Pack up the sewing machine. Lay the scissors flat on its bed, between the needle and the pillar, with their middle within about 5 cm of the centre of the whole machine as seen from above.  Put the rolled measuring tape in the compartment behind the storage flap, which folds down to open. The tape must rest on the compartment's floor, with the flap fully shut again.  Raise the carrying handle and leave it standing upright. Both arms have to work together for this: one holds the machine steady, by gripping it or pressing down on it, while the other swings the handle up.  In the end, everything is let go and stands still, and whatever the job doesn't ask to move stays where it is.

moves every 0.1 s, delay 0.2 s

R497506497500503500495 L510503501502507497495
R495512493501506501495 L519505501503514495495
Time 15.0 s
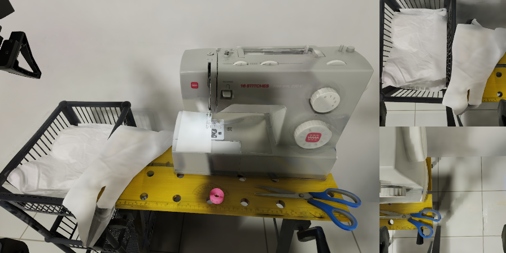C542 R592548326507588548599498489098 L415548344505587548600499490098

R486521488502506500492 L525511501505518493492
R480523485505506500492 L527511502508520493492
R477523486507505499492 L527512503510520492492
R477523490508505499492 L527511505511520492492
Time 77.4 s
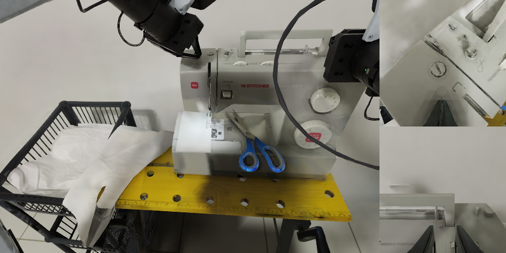C542 R560542346507513599600500493020 L501551361552574543564500423000

R502514492495503499500 L491480491
R502512492495502499500 L491481492
R502510492496503499500 L490481493
R502511495496503499500 L492483494
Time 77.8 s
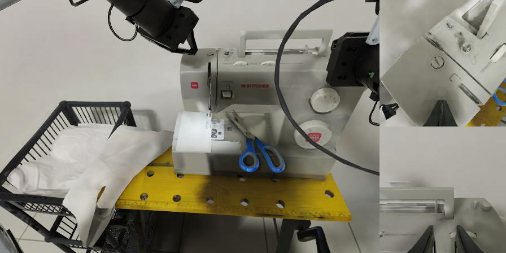C542 R560542343508515599600500492020 L499548359552573543564500423000

R502512498496502499500 L493485495
R503512500496503499500 L495486495
R503511500496502500500 L496487496
R503511500496502500500 L496487496
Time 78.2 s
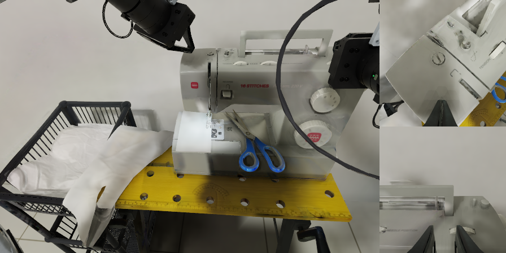C542 R560542341508515599600500492020 L498547358552573543564500423000

R503510500496502500500 L497487496
R502509500497502500500 L497488497
R502507500 L498491497
R502505501 L499497499
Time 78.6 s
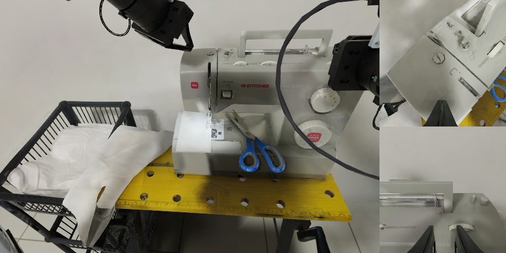C542 R560543341508517598600500492020 L497545358553573543564500423000

R500504501
R500504501 L501503501
R500503501 L501503501
R500502500 L501503501
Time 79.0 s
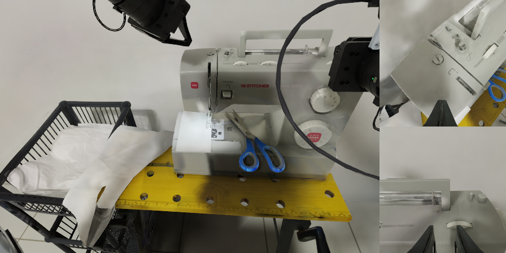C542 R560544341510518598600500490020 L497543357554572544563500422000

L501503501
L501503501
L501503501
L501502501
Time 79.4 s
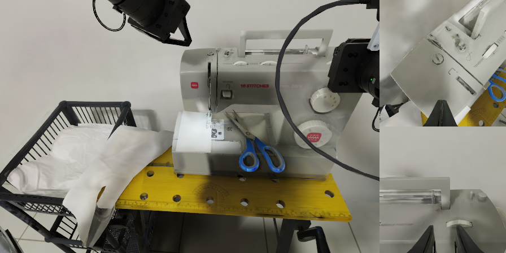C542 R560544341510519598599499490020 L497543357554572544563500422000

L501502501
L501502501
L501502501
L501502501
L501502501
L501502501
L501502501
L501502501
L501502501
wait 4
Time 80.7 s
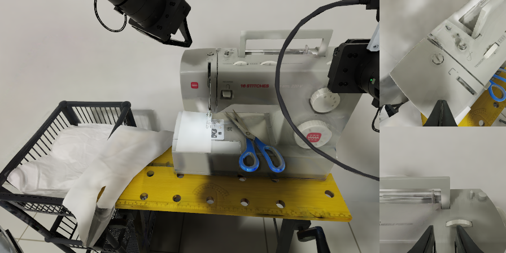C542 R560544341510519598599499490020 L497543357554572544563500422000

hold
hold
hold
hold
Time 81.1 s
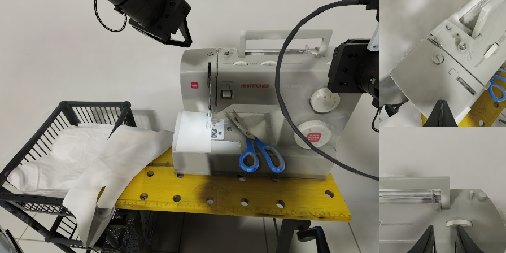C542 R560544341510519598599499490020 L497543357554572544563500422000

hold
hold
hold
hold
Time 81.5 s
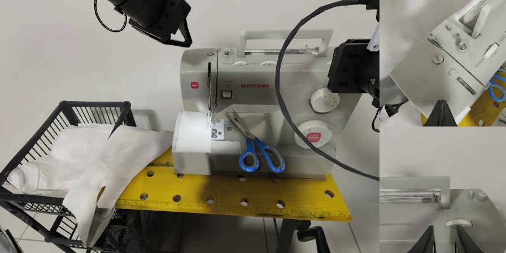C542 R560544341510519598599499490020 L497543357554572544563500422000

done
